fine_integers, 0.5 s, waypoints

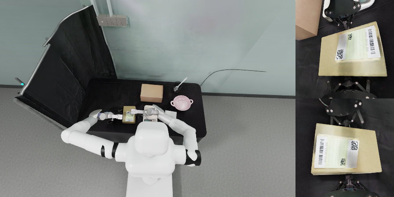R 418 152 24, 18 63 -76, 96 6 28, 0. L 408 289 24, 42 -58 -70, -88 -6 -48, 0. Camera -150 8 1377, 49 3 -87, 9 -100 1
41786,15230,2350,-17499,-20587,-9126,0,40820,28895,2377,18955,-20922,11856,0

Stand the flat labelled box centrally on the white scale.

41588,15679,5972,-17394,-20626,-9154,0,40631,28203,5927,18794,-20907,11875,0
